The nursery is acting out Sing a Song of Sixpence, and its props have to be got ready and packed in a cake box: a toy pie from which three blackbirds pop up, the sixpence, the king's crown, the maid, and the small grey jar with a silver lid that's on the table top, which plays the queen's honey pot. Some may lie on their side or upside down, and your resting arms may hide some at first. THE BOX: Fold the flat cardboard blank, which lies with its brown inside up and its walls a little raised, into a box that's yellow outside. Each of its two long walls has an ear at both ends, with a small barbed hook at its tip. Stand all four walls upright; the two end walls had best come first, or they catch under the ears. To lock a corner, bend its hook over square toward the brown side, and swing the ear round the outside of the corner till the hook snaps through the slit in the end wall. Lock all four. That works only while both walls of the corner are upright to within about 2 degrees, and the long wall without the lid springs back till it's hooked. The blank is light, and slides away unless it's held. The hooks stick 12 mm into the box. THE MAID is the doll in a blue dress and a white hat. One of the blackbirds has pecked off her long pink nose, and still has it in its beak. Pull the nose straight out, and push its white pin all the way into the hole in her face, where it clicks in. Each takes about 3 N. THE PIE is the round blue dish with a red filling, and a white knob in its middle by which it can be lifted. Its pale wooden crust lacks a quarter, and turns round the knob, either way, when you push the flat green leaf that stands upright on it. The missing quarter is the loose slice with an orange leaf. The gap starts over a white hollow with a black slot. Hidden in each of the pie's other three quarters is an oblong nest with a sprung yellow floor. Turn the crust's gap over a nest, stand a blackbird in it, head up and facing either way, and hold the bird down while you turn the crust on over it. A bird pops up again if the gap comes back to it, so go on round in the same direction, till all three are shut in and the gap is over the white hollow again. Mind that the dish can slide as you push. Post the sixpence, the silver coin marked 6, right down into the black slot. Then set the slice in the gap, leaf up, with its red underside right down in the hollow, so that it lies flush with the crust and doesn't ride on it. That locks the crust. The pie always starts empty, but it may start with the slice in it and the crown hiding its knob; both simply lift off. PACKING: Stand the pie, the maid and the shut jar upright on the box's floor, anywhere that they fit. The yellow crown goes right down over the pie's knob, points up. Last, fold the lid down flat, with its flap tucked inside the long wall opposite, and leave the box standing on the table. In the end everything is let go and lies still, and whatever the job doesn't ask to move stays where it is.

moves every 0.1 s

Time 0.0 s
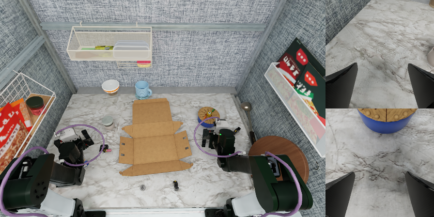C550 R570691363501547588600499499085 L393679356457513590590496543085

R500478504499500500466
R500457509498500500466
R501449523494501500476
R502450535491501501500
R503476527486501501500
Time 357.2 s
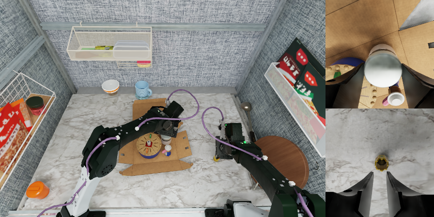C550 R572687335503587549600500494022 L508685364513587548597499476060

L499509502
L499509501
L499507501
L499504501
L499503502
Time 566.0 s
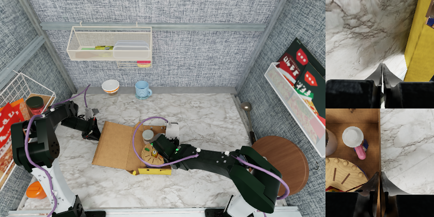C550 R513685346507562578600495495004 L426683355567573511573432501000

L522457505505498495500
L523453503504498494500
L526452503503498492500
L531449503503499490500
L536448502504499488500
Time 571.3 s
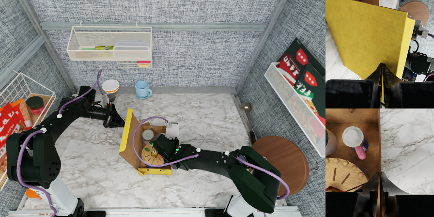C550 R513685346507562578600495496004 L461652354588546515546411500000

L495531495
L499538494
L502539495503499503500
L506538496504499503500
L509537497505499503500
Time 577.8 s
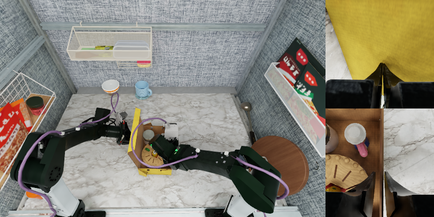C550 R513686345506562578600492498015 L473675347588545515546411499000

R502485503 L497507503
R504474505501503503500 L497507503
R504466504501503503500 L497507503
R503462502501501505500 L497507502
R501462499502498506500 L498507502
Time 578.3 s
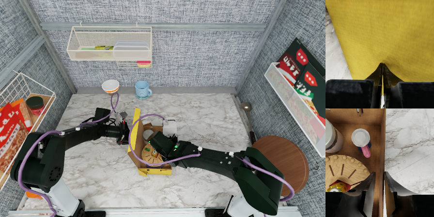C550 R512678345506562578600491500015 L473675347588545516546411499000

R498473493502491507500 L498506502
R494483488502484506500 L498506502
R490491484502478506500 L498506502
R488497483502476507500 L498506502
R484496485503474508500 L498505502
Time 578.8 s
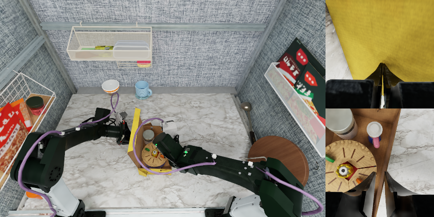C550 R510674339486562577597493523015 L473675347588545516546411499000

R481493486504474510500 L498506502
R479491486504473511500 L498506502
R478489486504473511500 L498506501
R478489485504472511500 L498505502
R479490485503472511500 L498505502
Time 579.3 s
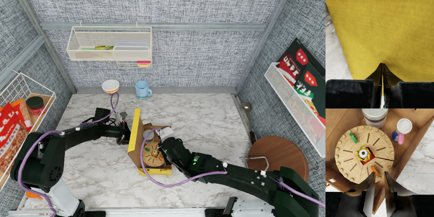C550 R503674332458560568584496555015 L473675347588545516546411499000

R480491484503472511500 L498505502
R481490484503472511500 L498505502
R482489485503473511500 L498506501
R483489485503473511500 L498505501
R483488484503473511500 L498504501
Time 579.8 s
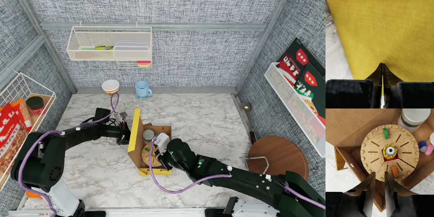C550 R497674325434557549560499580015 L473676347587546516547412499000

R484489483503472511500 L499504501
R484489482503472511500 L499504501
R485489482503472511500 L499503501
R485490481502472510500 L499503501
R486493480502471509500 L499503501
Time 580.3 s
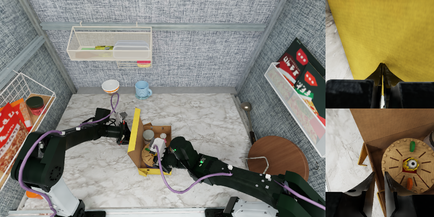C550 R491672318418551525529500596015 L472676347587546516547412499000

R485496482501474508500 L499503501
R484495484501476508500 L499503501
R482491491500483508500 L499502501
R481487498501489509500 L499503501
R482485502501494509500 L499502501
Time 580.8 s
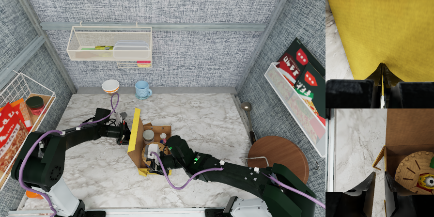C550 R486675313413549505506500600015 L472676347587546516547412500000

R487486503500497508500 L499502501
R488488502499498507500
R487488502499499506500
R486489503499500506500
R486489503499500506500
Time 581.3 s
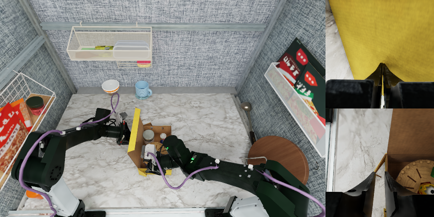C550 R482675312412548503503499600015 L472676347587547516547412500000

R488490505499501506500
R491489507499502505500
R494489507499502505500
R496489507498503505500
R497490506498503505500
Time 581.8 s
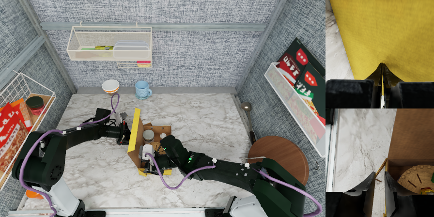C550 R481675312412547502502499600015 L472677347587547516547412500000

R497490506498503505500
R497490506498503505500
R498491506498503505500
R498491506498503504500
R498491505498503504500
R498491505498503504500
R498492505498503504500
R498491505497503504500
R498491505497503504500
R498491505497502504500
R498491505497503504500
R498491505497502504500
R498492505497502504500
R498492505497502504500
R499492505497502504500
R499492505497502504500
R498491505497502504500
R499492505497502504500
R498491505497502504500
R499492505497502504500
R499492505497502504500
R499492505497502504500
R499492505497502504500
R499492505497502504500
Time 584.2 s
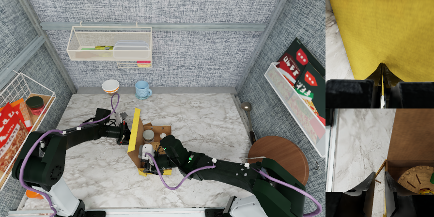C550 R480674312412547502502498600015 L472677347587547516547412500000

R498492503498502504500
R498493503498502504500
R499494503499501503500
R500496503
R501497502
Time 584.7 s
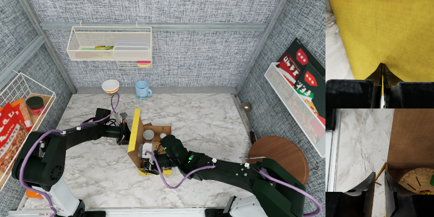C550 R479673312411545502503500600015 L472677347587547516547412500000

R501497503
R501498503
R501498503
R501497503500501501535
R501498502500501501535
R501498502500501501524
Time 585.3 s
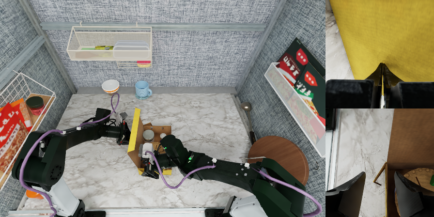C550 R479673312410545502503500600050 L472677347587547516547412500000

R501498503
R501498503
R501498503
R501498502
R501498502
R501498502
R500504503
R498509503
R496515503
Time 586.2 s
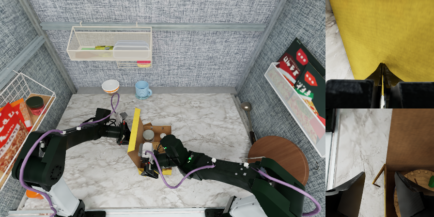C550 R478673313410543503503499600050 L472677347587547516547412500000

R496521502
R499518501
R500517499
R500516498
R500516498
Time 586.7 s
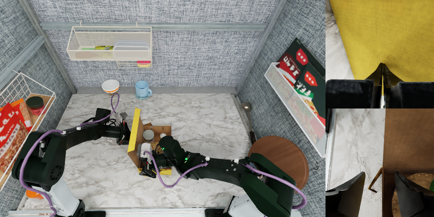C550 R476676315409542503503499600050 L472677347587547516547412500000

R502518497
R502518497
R503515497
R502516497
R502517496
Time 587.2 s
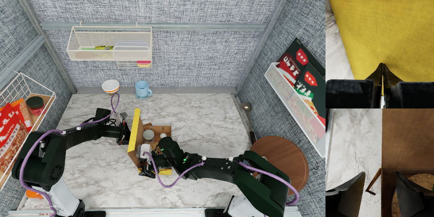C550 R475679315409542503503499600050 L472677347587547516547412500000

R502516496
R503515496498501497500
R504512495499501498500
R504510495
R504510495
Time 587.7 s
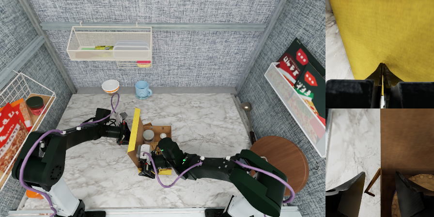C550 R475680315409541503504499600050 L472677347587547516547412500000

R504511495499501497500
R504511495499501497500
R504511495499501497500
R504511495498501497500
R504511495498501497500
R504511495499501497500
R504511495499500497500
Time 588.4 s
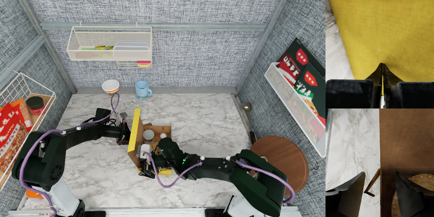C550 R475680316409541504504500600050 L472677347587547516547412500000

R504511495499500497500
R504511494499500497500
R504511495499500497500
R504511495499500497500
R504511494499500497500
R504511495499500497500
R504511495499500497500
R504511495499500497500
R504511495499500497500
R504511495499500497500
R504510495499500497500
R503508496
R502504498
R502503499
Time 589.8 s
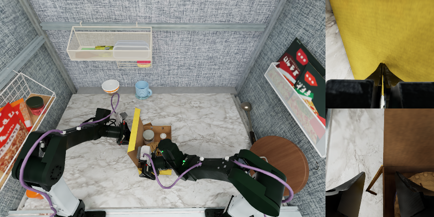C550 R476682315410543503504500600050 L472677347587547516547412500000

R502503499
R502503499
R502503499
R502503499
R501502499
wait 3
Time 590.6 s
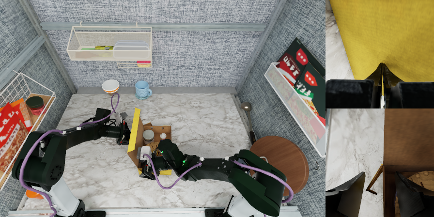C550 R476683314410543504504500600050 L472677347587547516547412500000

R501501500500500500460
R501500501500500500460
R501500503500500500463
R500499503499499500488
R500498502499498500494
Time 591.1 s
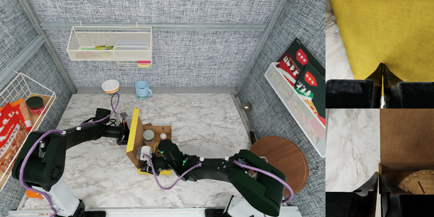C550 R476683315410544505505499600006 L472677347587547516547412500000

R500498503498498500495
R499498501498498500495
R499498501498498500495
R499498501
R499498501
R499498501
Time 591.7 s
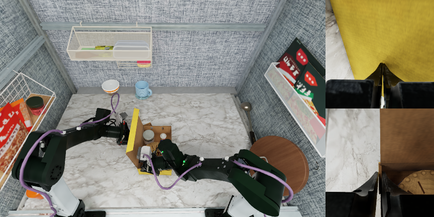C550 R476683315410544505505499600006 L472677347587547516547412500000

R499498501
R499498501
R499498501
R499498501
R499498501
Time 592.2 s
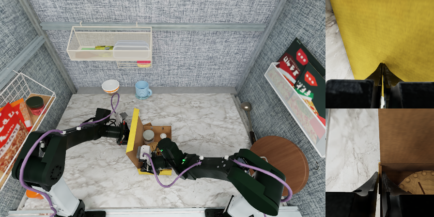C550 R476683315411545503503501600006 L472677347587547516547412500000

R499498501
R499498501
R499498501
R499498501
R499498501
R499498501
hold
hold
R499498501
R499498501
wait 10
R499498500500500501523
R499497500500500501523
R501493500501500501521
R505491499
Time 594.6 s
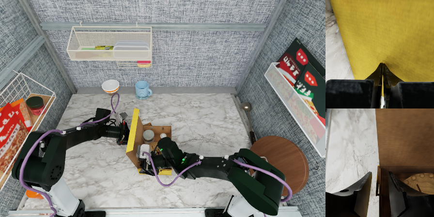C550 R475682316410543503503501600028 L472677347587547516547412500000

R509484498
R513475498
R517468502
R520470504
R523483516499499497500
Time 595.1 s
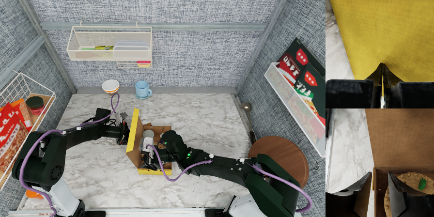C550 R478670319408540505505499600028 L472677347587547516547412500000

R525496524499498495500
R524504530498497494500
R518509532498496494500 L501500500
R512514531497495494500
R509516531497495495500
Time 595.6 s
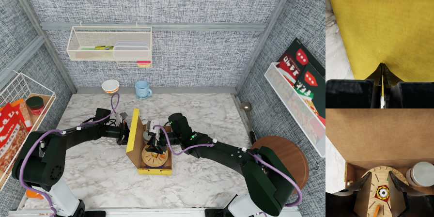C550 R483666336409540507507499600028 L472677347587547516547412500000

R507515518498495495500
R507512519498495496500
R506510521498495496500 L501500500
R505509531498496497500
R507512522498497497500
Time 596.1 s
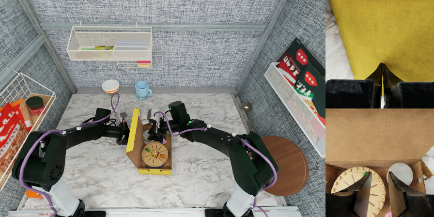C550 R484666351409541507506498600028 L472677347587547516547412499000

R507514519497497496500
R506513520496496496500 L501500499
R504509530497496497500
R506511522497497497500
R508514517496497496500
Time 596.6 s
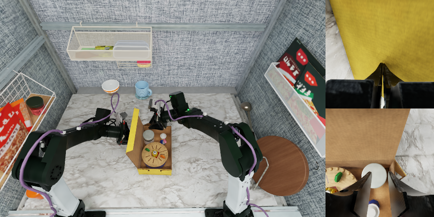C550 R484667366409541507507497600028 L472676347587547516547412500000

R505514513495496496500
R503511517496496497500
R504513514495497497500
R503516507495497497500
R499516501495497497500
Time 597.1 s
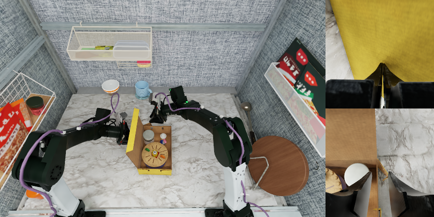C550 R484667376409541507506497600028 L472677347587547516547412500000

R497515499495497497500
R498514497495497497500
R497514495496497497500
R496514494496497497500
R495514493496497497500
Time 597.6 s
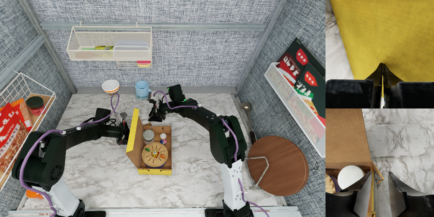C550 R482668379409542506506497600028 L472677347587547516547412500000

R494515494496497497500
R495515493496497497500
R497514491496498497500
R499513489496498497500
R499511488496498497500
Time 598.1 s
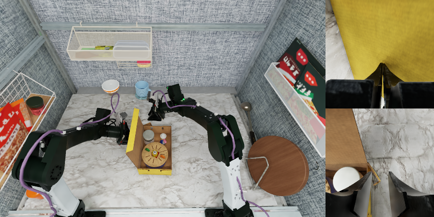C550 R482669381409542506506498600028 L472677348587547516548412500000

R499511488496498497500
R499511488496498497500
R499511488496498497500
R499511488496498497500
R499511489496498498500
R499510490497498498500
R500508493
